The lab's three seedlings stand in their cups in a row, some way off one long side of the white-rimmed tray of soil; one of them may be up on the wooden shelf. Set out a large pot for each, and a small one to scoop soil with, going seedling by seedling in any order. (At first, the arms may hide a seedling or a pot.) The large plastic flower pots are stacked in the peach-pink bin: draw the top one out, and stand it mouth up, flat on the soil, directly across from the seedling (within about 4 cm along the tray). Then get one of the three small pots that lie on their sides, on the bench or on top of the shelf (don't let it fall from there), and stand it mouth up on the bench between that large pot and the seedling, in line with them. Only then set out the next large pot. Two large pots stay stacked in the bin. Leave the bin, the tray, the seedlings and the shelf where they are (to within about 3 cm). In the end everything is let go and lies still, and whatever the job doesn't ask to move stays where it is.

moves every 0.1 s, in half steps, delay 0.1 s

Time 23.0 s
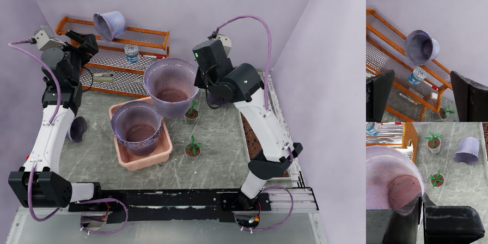C559 R525641382494555583598519495003 L422633412486491599580440506088

R563512548496524498498
R549512541496520498498
R549516543496522498498
R549520546497522500498
R562520554497528500498
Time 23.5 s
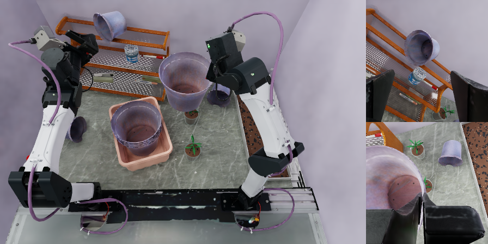C559 R535643388505557582597518482003 L422633412486491599580440506088

R551516547498524501498
R551522552498524501498
R550524555501526502498
R562526561501530502498
R550524555501526502498
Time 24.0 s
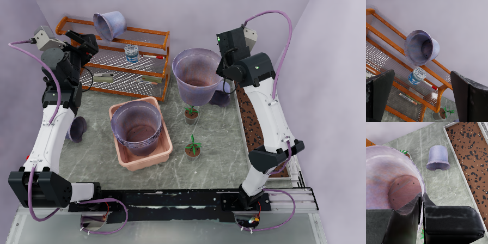C559 R548645395518558580593517467003 L422633412486491599580440506088

R553524555502528503498
R554528557502530503498
R565530562504532502498
R553528555503528500498
R557532555503530500498
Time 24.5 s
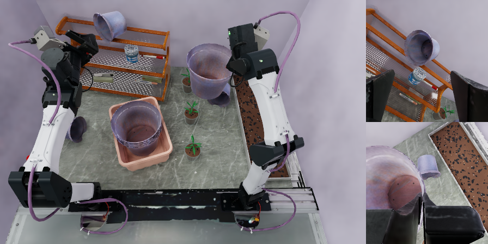C559 R561649403530558576586517452003 L422633412486491599580440506088

R557532555503530500498
R570534558504532502498
R559530551503528500498
R564532550503528500498
R564534550504528499498
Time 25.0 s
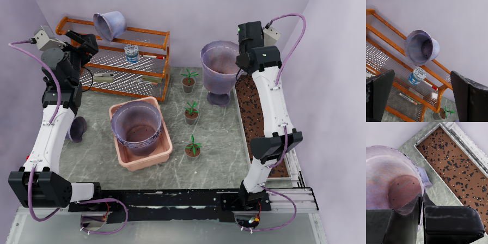C559 R573654410542559570578517440003 L422633412486491599580440506088

R572538554506530501498
R559532546504526499498
R566538546503528500498
R566540546503528500498
R575540549504530499498
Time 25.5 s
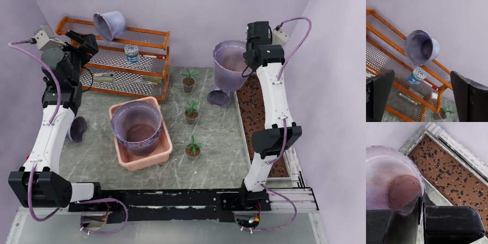C559 R584660416550559563569516430003 L422633412486491599580440506088

R561530542506526501498
R567530540507526500498
R568528539509526499498
R578530542510530497498
R564528537509526499498
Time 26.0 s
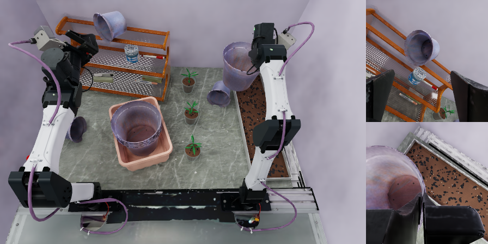C559 R596666421558559556560516422003 L422633412486491599580440506088

R567540538506526498498
R566542536506524498498
R572542537509526499498
R561536532508524497498
R556542526506522498498
